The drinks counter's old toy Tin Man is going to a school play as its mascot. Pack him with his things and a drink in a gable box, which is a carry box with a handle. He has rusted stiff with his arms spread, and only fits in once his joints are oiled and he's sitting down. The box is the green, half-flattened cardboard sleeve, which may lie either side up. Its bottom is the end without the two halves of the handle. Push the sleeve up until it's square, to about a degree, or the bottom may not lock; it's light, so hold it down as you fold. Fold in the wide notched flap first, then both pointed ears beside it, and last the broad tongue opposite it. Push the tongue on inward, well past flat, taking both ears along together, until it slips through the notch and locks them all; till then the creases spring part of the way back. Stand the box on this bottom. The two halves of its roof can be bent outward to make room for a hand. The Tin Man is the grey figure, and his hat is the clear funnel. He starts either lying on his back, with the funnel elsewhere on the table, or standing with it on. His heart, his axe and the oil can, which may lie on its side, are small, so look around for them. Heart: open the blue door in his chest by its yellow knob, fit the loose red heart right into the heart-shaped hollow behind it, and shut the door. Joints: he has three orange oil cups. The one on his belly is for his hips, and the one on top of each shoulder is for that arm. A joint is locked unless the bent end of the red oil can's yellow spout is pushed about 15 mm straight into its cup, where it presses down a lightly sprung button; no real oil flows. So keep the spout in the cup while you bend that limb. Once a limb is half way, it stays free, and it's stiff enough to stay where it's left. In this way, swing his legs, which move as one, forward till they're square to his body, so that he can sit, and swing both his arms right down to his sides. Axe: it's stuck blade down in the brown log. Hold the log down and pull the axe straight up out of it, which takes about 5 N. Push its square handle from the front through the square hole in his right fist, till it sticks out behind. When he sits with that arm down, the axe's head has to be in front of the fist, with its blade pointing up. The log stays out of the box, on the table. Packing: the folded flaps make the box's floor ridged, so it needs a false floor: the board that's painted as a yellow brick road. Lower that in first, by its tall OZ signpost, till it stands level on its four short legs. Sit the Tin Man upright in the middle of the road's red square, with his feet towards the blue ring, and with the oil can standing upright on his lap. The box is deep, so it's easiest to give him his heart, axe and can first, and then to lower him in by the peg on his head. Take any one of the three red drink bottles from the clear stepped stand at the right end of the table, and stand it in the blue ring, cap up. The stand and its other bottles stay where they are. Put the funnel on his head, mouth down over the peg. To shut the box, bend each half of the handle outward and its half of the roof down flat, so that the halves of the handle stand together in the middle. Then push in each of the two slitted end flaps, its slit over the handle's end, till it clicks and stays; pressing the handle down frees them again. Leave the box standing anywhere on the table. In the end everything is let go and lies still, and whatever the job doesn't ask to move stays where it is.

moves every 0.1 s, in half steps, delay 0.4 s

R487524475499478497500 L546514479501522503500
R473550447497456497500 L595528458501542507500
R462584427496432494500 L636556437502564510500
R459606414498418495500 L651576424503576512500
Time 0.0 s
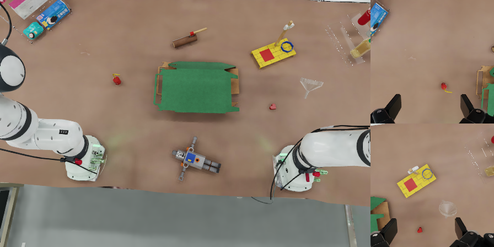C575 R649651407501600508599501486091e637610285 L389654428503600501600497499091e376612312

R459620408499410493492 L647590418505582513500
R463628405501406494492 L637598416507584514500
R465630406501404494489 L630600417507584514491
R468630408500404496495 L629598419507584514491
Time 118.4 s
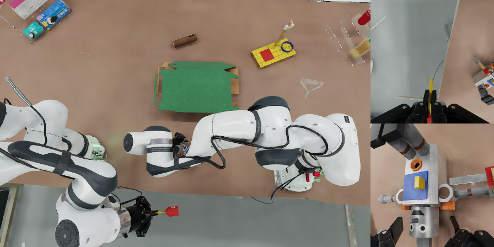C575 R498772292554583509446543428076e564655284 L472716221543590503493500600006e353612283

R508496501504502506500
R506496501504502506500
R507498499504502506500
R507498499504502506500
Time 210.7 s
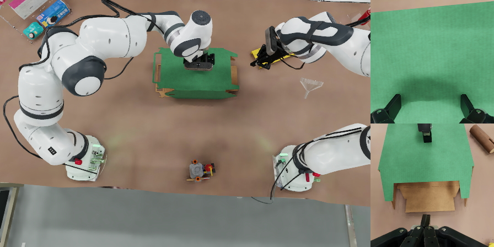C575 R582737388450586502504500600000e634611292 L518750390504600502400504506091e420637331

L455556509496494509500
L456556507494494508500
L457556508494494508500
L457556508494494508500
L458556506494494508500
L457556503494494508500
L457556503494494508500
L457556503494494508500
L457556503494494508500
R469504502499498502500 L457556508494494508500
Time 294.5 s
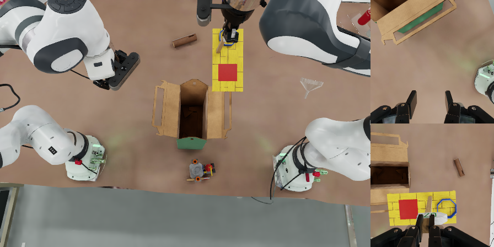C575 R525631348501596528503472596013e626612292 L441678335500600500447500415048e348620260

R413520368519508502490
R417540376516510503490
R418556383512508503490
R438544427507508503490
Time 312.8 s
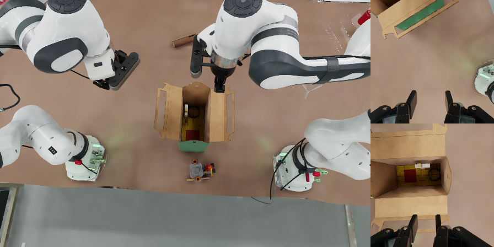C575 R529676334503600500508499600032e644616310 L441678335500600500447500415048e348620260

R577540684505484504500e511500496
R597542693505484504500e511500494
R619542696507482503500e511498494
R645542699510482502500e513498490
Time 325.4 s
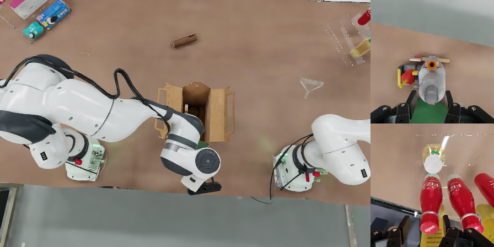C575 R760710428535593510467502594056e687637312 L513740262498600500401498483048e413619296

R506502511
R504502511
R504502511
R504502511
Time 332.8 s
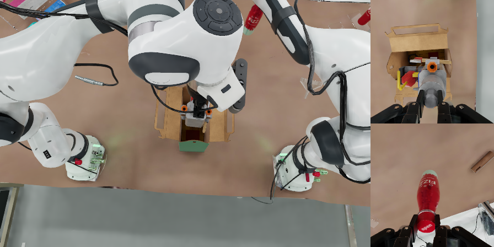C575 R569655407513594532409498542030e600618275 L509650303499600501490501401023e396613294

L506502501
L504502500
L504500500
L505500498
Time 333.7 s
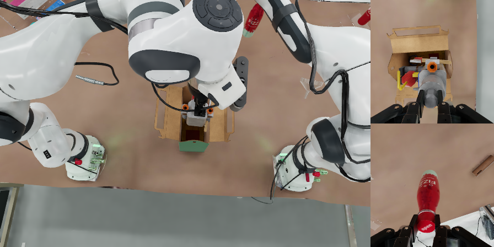C575 R569654405513595530409499542030e601618276 L510649304500600500490500400023e397613294

L507514503
L511520505
L510524507
L507546505
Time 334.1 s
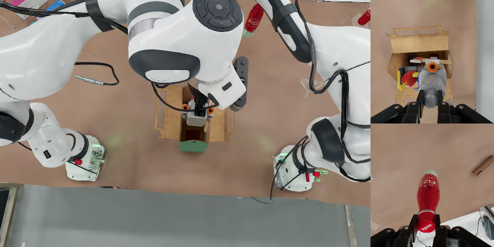C575 R569654405513595530409499542030e601618276 L510649304500600500490500400023e397613294

L503566503
L497582501
L492588499
L486588498
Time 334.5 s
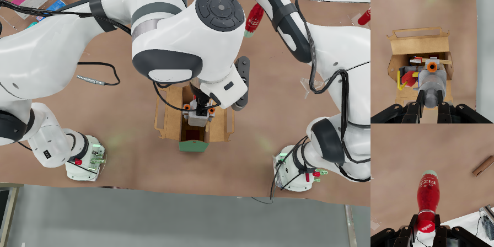C575 R569654405513595530409499542030e601618276 L512652304500600500490500400023e397613295

L480586500
L476584500
L475582502
L475578502
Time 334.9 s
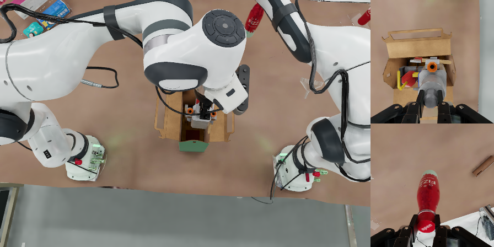C575 R569654405513595530409499542030e601618276 L514664304500600499490499400023e397613295

L476568500
L476558500
L476538500
L474536500
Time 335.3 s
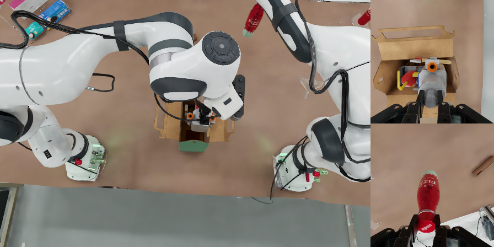C575 R569654405513595530409499542030e601618276 L514676304500600499491499400023e396612294

L476534500
L476536500
L476540500
L473544501
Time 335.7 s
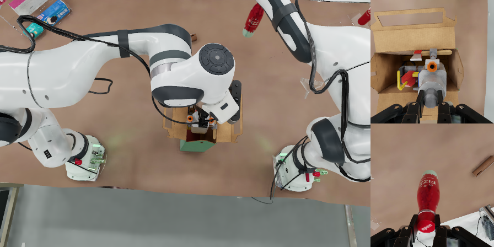C575 R569654405513595530409499542030e601618276 L514681304501600500492500400023e394612293

L473548501499502506490
L471552502499502506490
L471552502499502506490
L469550502499502508490
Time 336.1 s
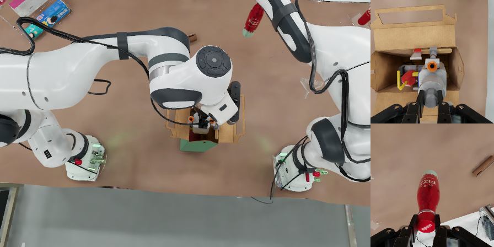C575 R569654405513595530409499542030e601618276 L515682304503600500492501400023e394612293

L467546501499504508490
L467544501499504508490
L469542502499504508490
L470540500499504508490
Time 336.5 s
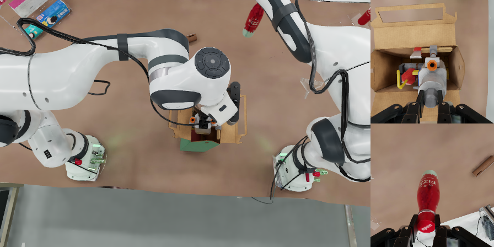C575 R569654405513595530409499542030e601618276 L515684304504600500492501400023e393612292

L470540500499504508490
L470540500499504508490
L470540500499504508490
L470540500499504508490
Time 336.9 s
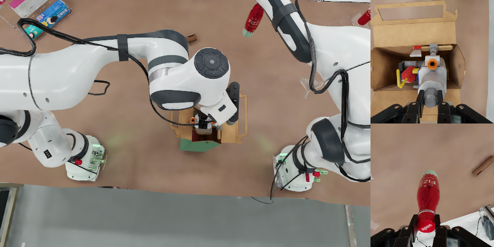C575 R569654405513595530409499542030e601618276 L515684304503600500492500400023e393612292

L470540500500504509490
L472538499499504508490
L479532497499504506490
L484526497
L486524496
L488522497
L488520497
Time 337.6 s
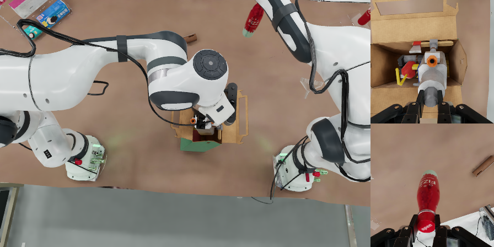C575 R569654405513595530409499542030e601618276 L513686305502600500492500400023e392611292

L491520496
L491520496
L491520496
L491520496
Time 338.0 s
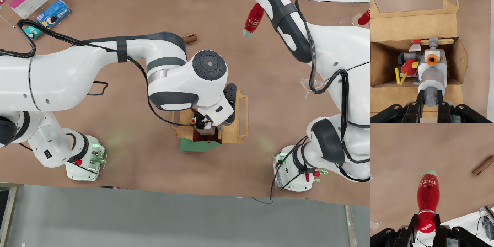C575 R569654405513595530409499542030e601618276 L513687305501600500491500400023e392611292

L491520496
L491518496
L491518496
L493518497
L493518497
L493518497
L493518497
L493518497
L493518497
L490506498
L488494497
L486482496
L484470497
L482460496500502509490
L482450496501500513490
L486440496503500514490
L496434498503500514490
L509430500503500512490
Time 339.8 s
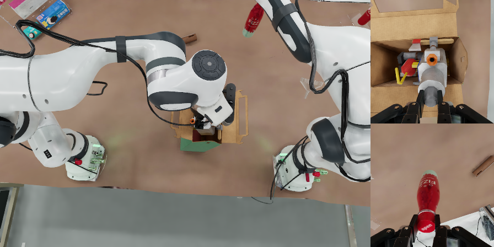C575 R569654405513595530409499542030e601618276 L511687305500600500491500400023e392611292

L514430502505500513490
L519432502505498513490
L519432502507496514490
R503498477501496498490 L519432502507496514490
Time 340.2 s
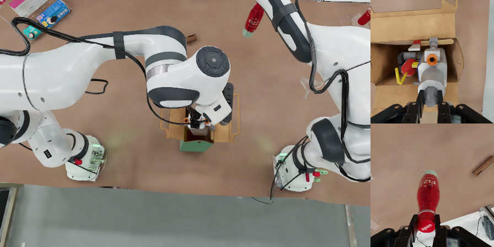C575 R569654405513595530409499542030e601618276 L506682305492600500491499400023e393612293

R508498456503492499490 L518430504507496514490
R511496435503488499490 L518428504506496516490
R509494423503486499490 L517424505506494516490
R510496422504486500490 L515422505507494514490
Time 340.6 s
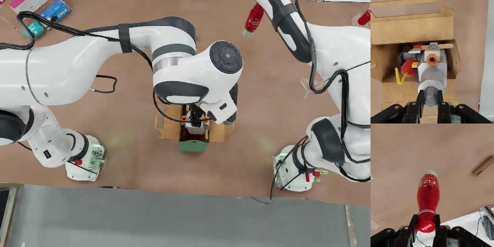C575 R569654405513595530409499542030e601618274 L506676304484599501490499401023e399613295

R513498421505486498490 L515420506507494514490
R516500424505486498490 L498418525505494509490
R516502428503488497490e515516417 L483416545504494506490
R515504441503490499490e521512433 L476424555504494502490
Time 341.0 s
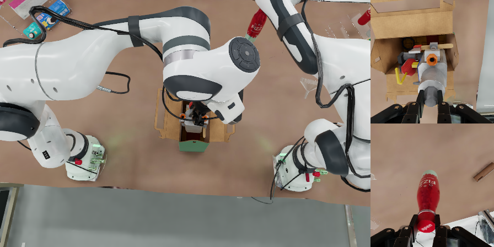C575 R570653396511595531407499536030e602618266 L506670304476597502490500400023e406616298

R513506445503490499490 L464436572
R514504447503490499490 L457448584
R514504454503490499490 L452458584
R513502451503490499490e534508447 L444462587
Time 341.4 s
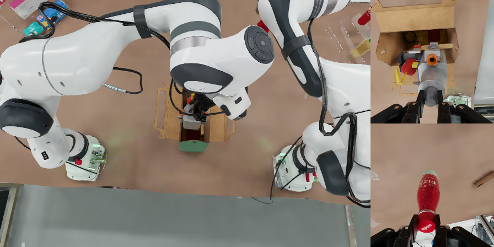C575 R572652385510594533405499530030e603620254 L504662307472596502492500400023e410619300

R512502447503490499490e540508448 L439468585
R512504448503490499490 L440472577506502501490
R513504449503488497490 L443476580
R516504448503488497490 L448478584
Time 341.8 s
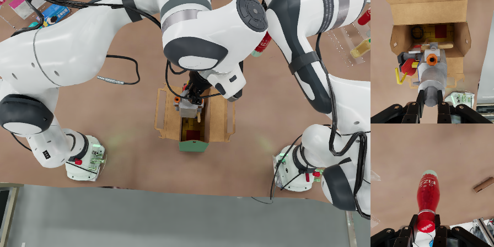C575 R574651378508594534403499526030e607622247 L501659319472596502493500400023e408618302

R516502453504490495490e545510456 L456480581505500498490
R516502448504490495490e552510455 L464482587505498498490
R515502445502490496490 L471482592506498496490
R513502451502492496490 L477484588508498497490
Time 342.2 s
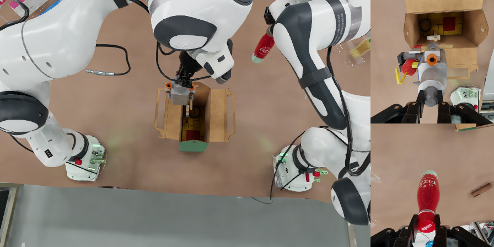C575 R575651370505594535402498520030e612623240 L493658331471596502492499400023e404616303

R513504466502494496490 L481484592508498497490
R510506482e540498489 L488484597507496499490
R510506493e541490501 L495484592507496499490
R505506498 L503490597507496499490
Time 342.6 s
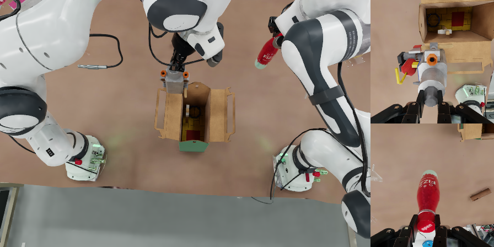C575 R576650363504593536401498515030e618625234 L489659343472596500494499400023e402616305

R498506504 L511496601507496499490
R495506507 L513496595507496499490
R496506509e528484516 L521512588505496498490
R496504509e531482518 L526526581505494498490
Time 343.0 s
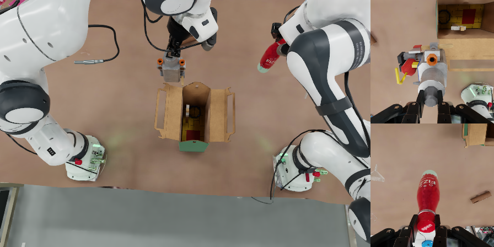C575 R578650359505593537401500513030e622625232 L486660355471596500496499400023e403617308

R494504508 L526530570505494498490
R492504509 L529540559507494499490
R491504511 L531548549506494501490
R491502511 L529546539507494499490
